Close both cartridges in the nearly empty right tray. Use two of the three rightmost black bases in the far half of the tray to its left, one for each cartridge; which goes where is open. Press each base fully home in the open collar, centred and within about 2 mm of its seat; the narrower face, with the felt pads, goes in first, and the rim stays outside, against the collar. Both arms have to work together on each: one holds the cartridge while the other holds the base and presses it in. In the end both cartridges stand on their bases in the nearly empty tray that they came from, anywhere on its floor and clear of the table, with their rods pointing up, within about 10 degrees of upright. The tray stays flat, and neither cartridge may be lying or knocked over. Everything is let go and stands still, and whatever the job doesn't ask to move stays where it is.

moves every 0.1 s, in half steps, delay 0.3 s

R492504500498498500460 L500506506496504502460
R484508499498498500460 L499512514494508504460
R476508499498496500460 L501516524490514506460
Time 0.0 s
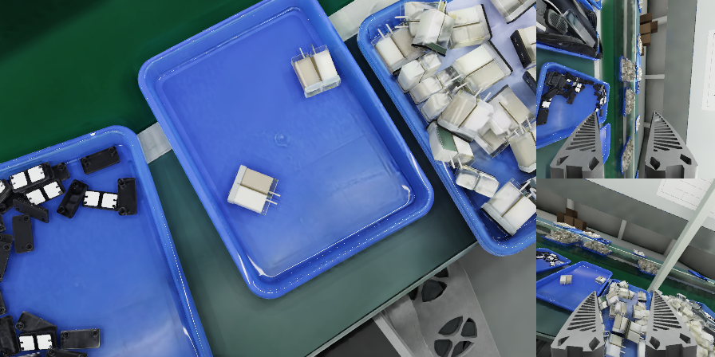C579 R573642288451536580574468560110e641609138 L453627233449536578480407530110e537636103

R474512499496496500479 L501518526488516507470e422506493
R472514499496496500487 L501514528490516510479e416502490
R474512499496496500500 L499516524490512508500
R474512499 L497518522490512506500
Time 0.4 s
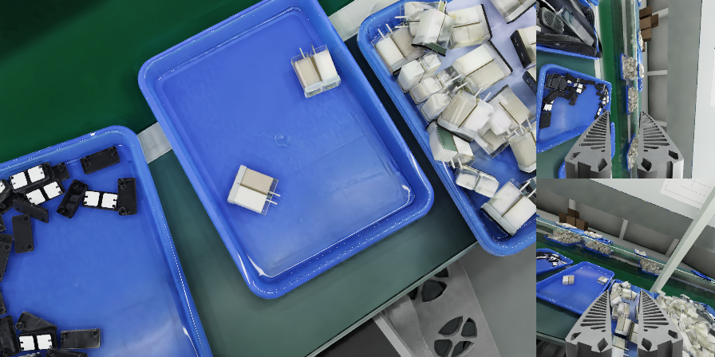C579 R570644288449537578572469562055e641611139 L453630236454539580486408537050e530637103

R472512499496496500500 L499516524490514506500e416488492
R474512501496494500500 L499518526488516507500e393472479
R472512501496494500500 L497520524486514509500
R480510501 L495514516490510506500
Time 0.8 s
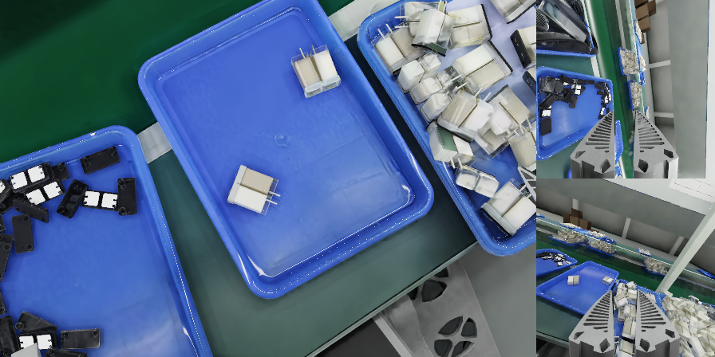C579 R564646287447539576571471564053e641615143 L453633241460543581493410544044e516636101

R480510499498498500500 L497514516492510506500
R476512499496496498500e483518511 L495518520490512506500
R474514499496496498500e481524515 L499520524488514507500e418458500
R472512501496496502500 L495518524488514509500
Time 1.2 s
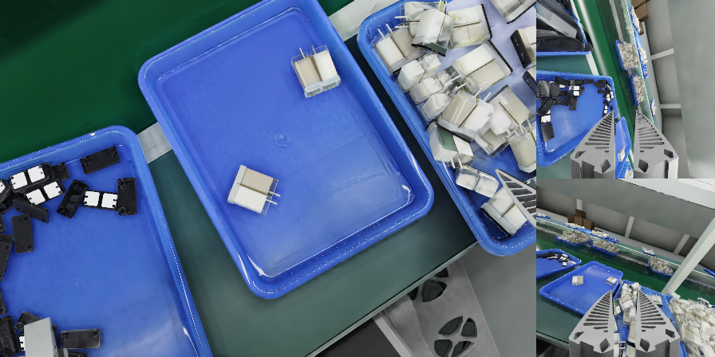C579 R560648287445540573569473567053e640620146 L452636244464547581501414551044e498630099

R482510501 L497512518492510506500
R480508499498496500500 L497510518492510506500e440456503
R474512497496496500500 L501518520490514506500e428444505
R472514499496496500500 L495518522488514507500
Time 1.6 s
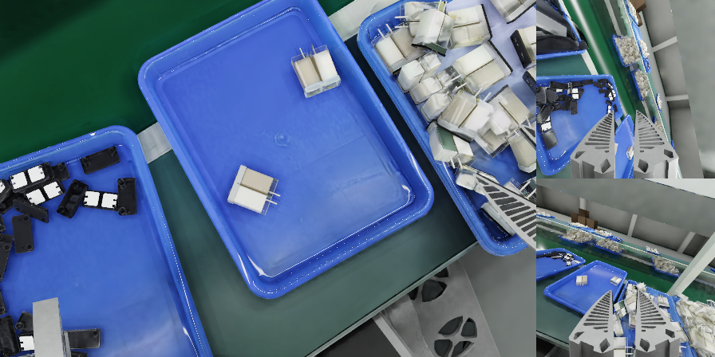C579 R556650287443542571567474569053e637624149 L452640248469551580509418556044e486624100

R472512499496496500500 L495518524488514507500
R480510499 L497510518492510506500e447448512
R480510499498496500500 L495512516492510506500e443434511
R476512499496496498500 L495518518490512508500
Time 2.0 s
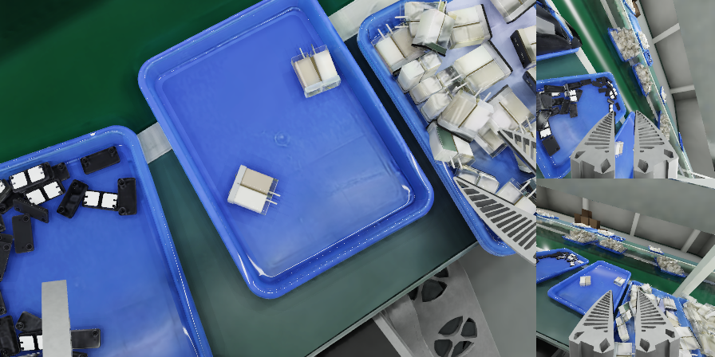C579 R550652286441544568565476572053e636627153 L452644253475557578518423562044e474614103

R472512499496496498500e477520519 L493518522488514507500
R472512501496496500500e475518515 L495514526488514507500e449434532
R480508499 L493506518492510508500e455430522
R480508501498496500500 L487504517494508508500
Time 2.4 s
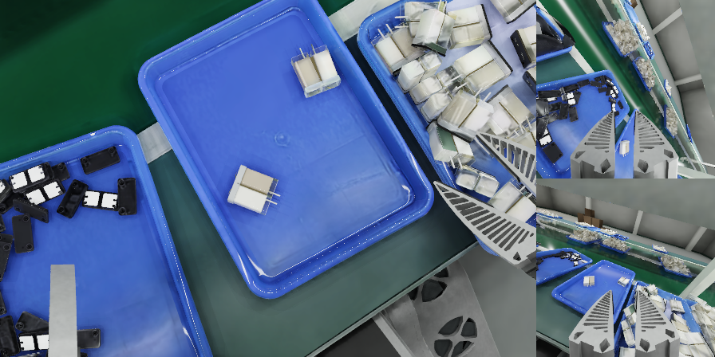C579 R545654286440546565563477574053e634630156 L452648257479562576527429565044e465605107

R476512499496496500500 L493514520490512506500
R474514499496496500500 L493512526490514508500e464444538
R472512499496496500500 L491508526490514510500e466444541
R480510499 L483496519494508510500
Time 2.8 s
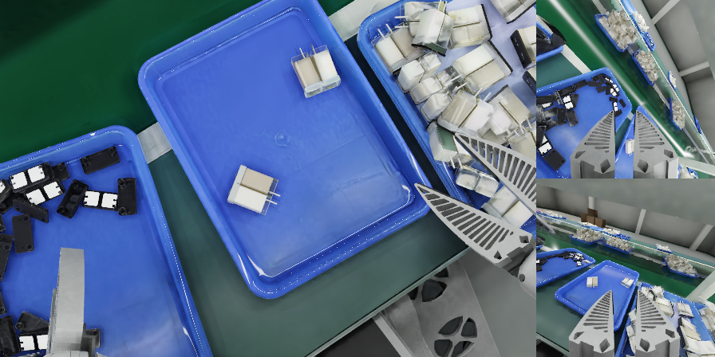C579 R541656286438547563561479576053e631633159 L452651260482566573533434567044e458596112

R480508501498496500500 L487494521496510508500
R476512499496496500500 L493510522492512506500
R472512499496496500500e477512517 L491510526490512508500
R472512499496496500500 L493504530490514508500e480488547
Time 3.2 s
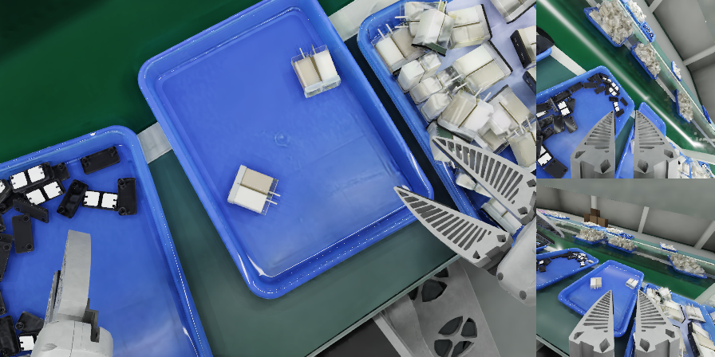C579 R536658286436548560559481578053e629636163 L452655264486570570543441568044e453591120

R480508499 L491496524494510508500e482478533
R482510501498496500500 L485490523496508508500
R476512499496496498500 L491504524492512508500
R472512499496496500500 L493510528490514508500
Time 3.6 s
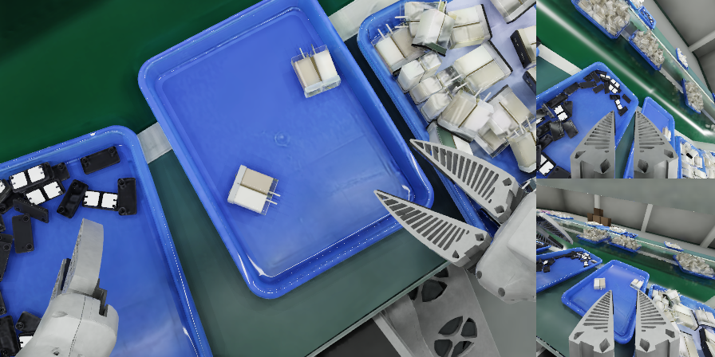C579 R531660285435549558557483580053e626638166 L451658268488575565551448569044e450591128

R472510501496496500500 L493506530492514508500e486486549
R480508499 L493500524496510506500e486474535
R478508497498496500500 L485490525496510508500
R476512497496496500500 L491504524492512508500
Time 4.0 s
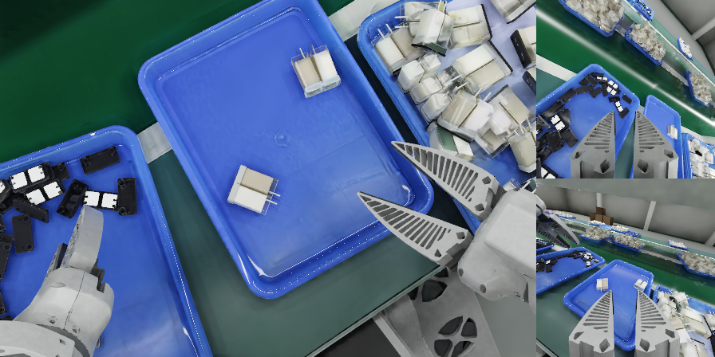C579 R527662285434551555555484582053e624640169 L451662271491579560559455567044e448590135

R470512497496494500500 L495510528490514508500
R470512499496494500500 L495510528490514508500e489476556
R478508497e480504507 L495504522494510506500e490466540
R476508495496496500500e476502503 L487488527496508506500
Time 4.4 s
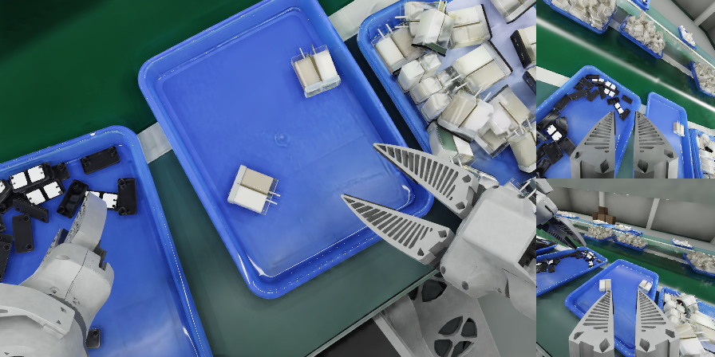C579 R523664285432552552553486583053e621641172 L450664275492582557565461565044e447588142

R472508497 L491500526492512506500
R470510499496496502500 L499512528490514508500
R472512501496496500500 L495512528490514508500e499470560
R480508501 L499506520494510506500e498462542
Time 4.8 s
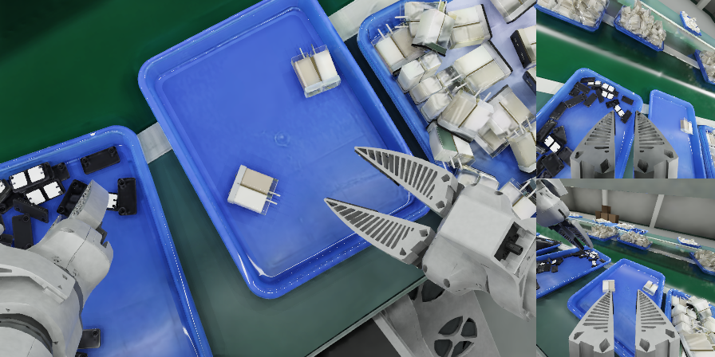C579 R518666284431553549551487585053e618642175 L450667278494585552572468562044e445584152

R480508499496496500500 L489488526496510506500
R476512497496496500500 L493500526492512506500
R470512499496496502500 L499512524490514508500
R468512497496494502500 L501512524490516508500e511468561
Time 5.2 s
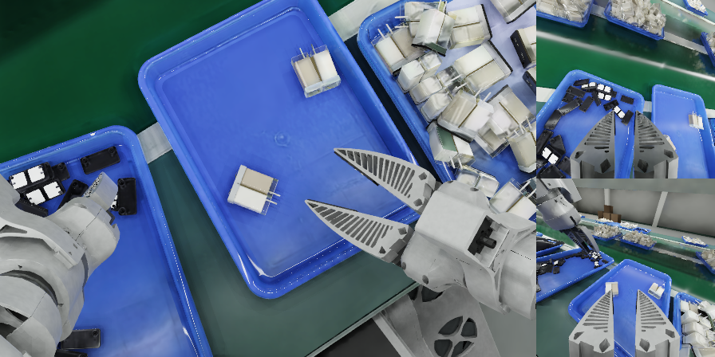C579 R514668285430555546549489587053e614643178 L449671282494589545579476557044e446580163

R478504499 L501506518494510504500e508464542
R480506499496496500500e478500507 L489490522496508506500
R478512497496496500500e476500507 L493502520494510506500
R478512501496496502500 L499510516492512508500
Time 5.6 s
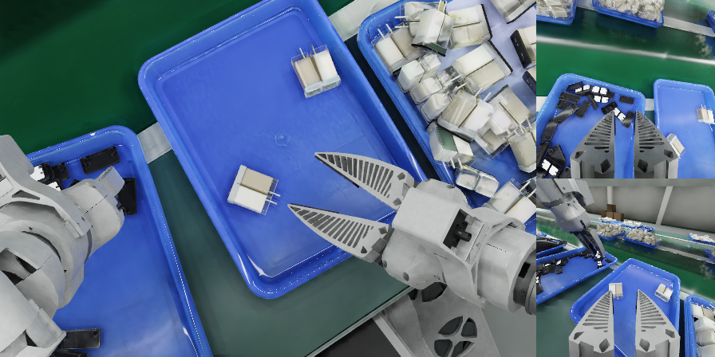C579 R509670284429555543547491588053e612644180 L450675285494592540584483552044e448577172

R482510501496496500500 L501510514492512506500
R484508503498496500500 L501508512492512506500e518470545
R488508501 L498506508494508504500e514470535
R488508499498496500500 L495492516498506504500
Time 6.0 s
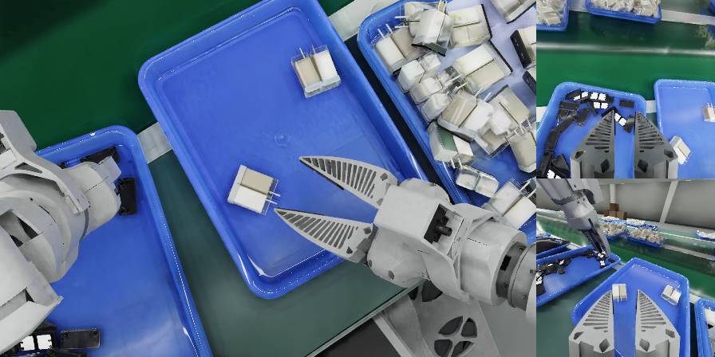C579 R505673284427557539544494590053e609644182 L449677287493594534588490546044e451573180

R490508502496496500500 L495500512496506504500
R492510502 L500506508494508504500
R494512502496498500500e490498502 L500506506496506504500
R494508502 L500504506496506504500
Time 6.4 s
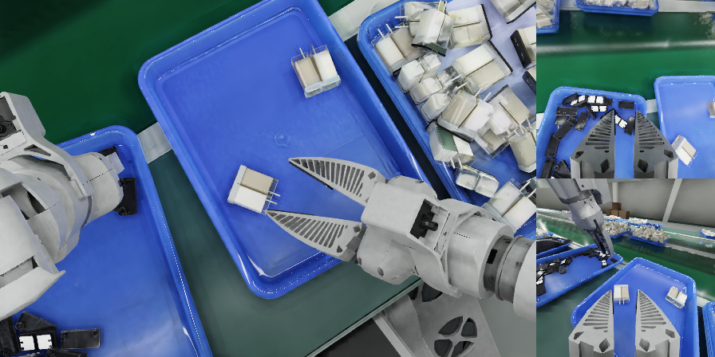C579 R503675283427557536541495591053e607644184 L448678289492595532590493543044e453570186

R496504506500498502500 L498506504496506502500e517484525
R496506506500498500500 L500504506496506502500
R494508502498498500500 L496498510498504504500
R492508500 L498500508496504504500
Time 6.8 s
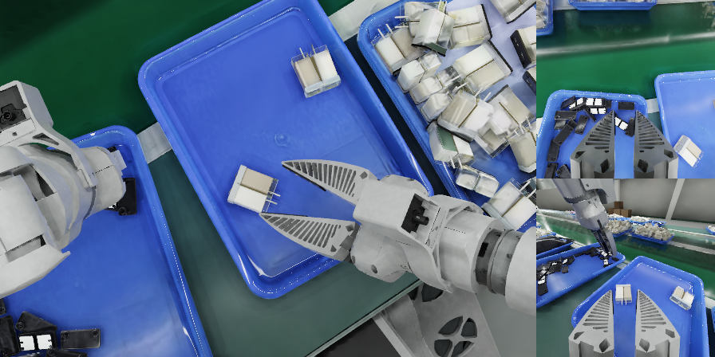C579 R502676283426558534540497592053e606644185 L449680289492596529592496539044e456568191

R492508500496498500500 L498504504496506504500
R494506502 L500504504496506502500
R496506502498498500500 L500506504496506502500
R496508502498498500500 L498504504496504504500
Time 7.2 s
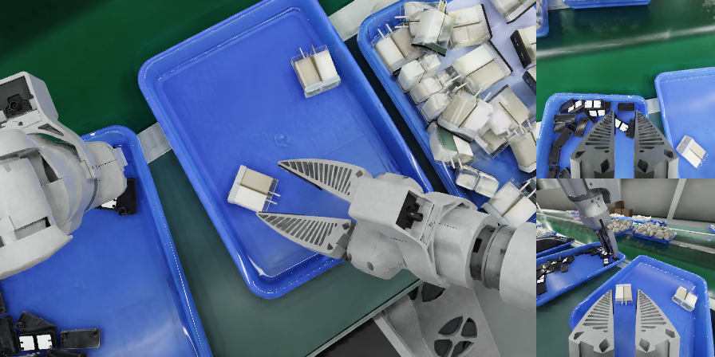C579 R500678283426558532539498592053e605644186 L448681291491596527593499536044e460567195

R494506502498496502500 L500504504496504504500
R494504502 L500502504496504502500
R498502504 Le513486515
hold
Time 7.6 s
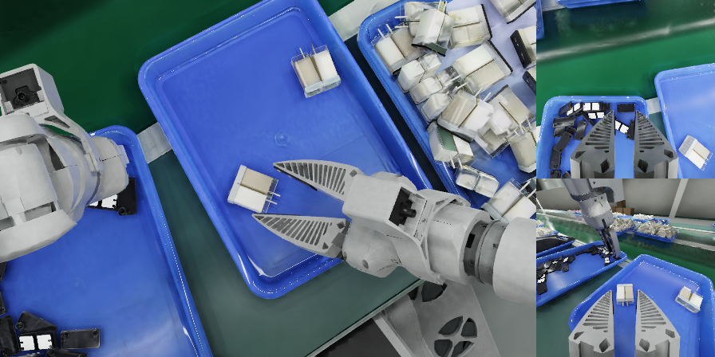C579 R499680283425559530537500593053e604645187 L448682292490597524594501533044e463565199

L500494506
L502496506
L502498504
hold
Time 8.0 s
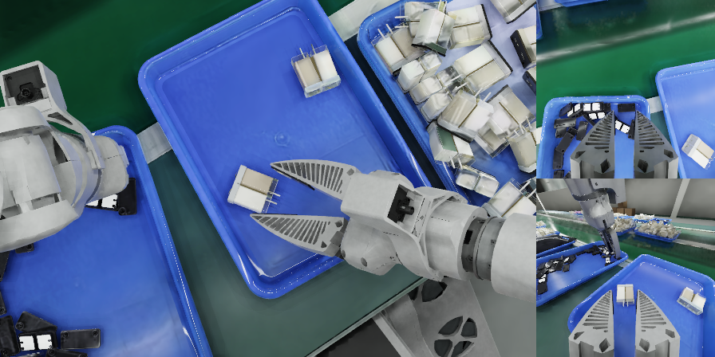C579 R499680283425559530537500593053e604645188 L448682291490597523595502532044e465564201

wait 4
R498504500 L500502500
R496506502 L500504502
R496504502 L500504502502498500500
R496504504 L496506502
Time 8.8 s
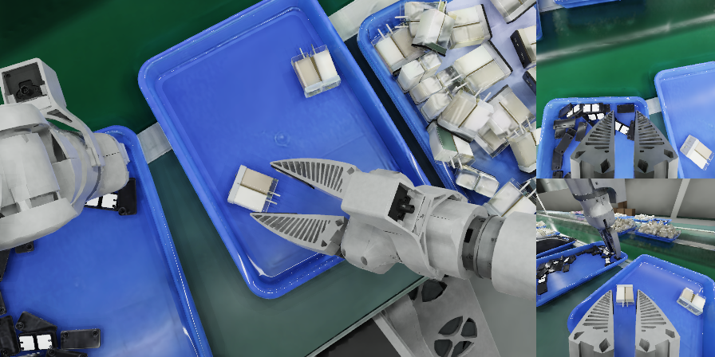C579 R499680283424558530537500593053e604645188 L448682292490597523595502532044e465564201

R496506504 L498510500
R496506504 L498510500500498500500
R496504506 L496510500
R496506506 L496510500
